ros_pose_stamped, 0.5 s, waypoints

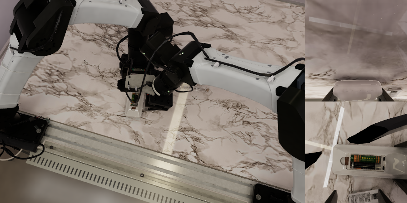R 175 38 47, -14 37 -92, 97 25 -5, 54. L 233 92 15, -43 -9 -90, 22 -98 0, 51. Camera -101 -39 701, 39 9 -92, 28 -96 2
right_pose: {position: {x: 0.1751, y: 0.0380, z: 0.0469}, orientation: {x: -0.603, y: -0.772, z: -0.105, w: 0.171}}
right_gripper: {position: 0.0541}
left_pose: {position: {x: 0.2333, y: 0.0924, z: 0.0146}, orientation: {x: 0.968, y: 0.106, z: -0.224, w: 0.023}}
left_gripper: {position: 0.0514}

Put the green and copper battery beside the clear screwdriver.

right_pose: {position: {x: 0.1776, y: 0.0750, z: 0.0542}, orientation: {x: -0.598, y: -0.768, z: -0.134, w: 0.188}}
right_gripper: {position: 0.0550}
left_pose: {position: {x: 0.2315, y: 0.0936, z: 0.0128}, orientation: {x: 0.967, y: 0.108, z: -0.229, w: 0.017}}
left_gripper: {position: 0.0300}
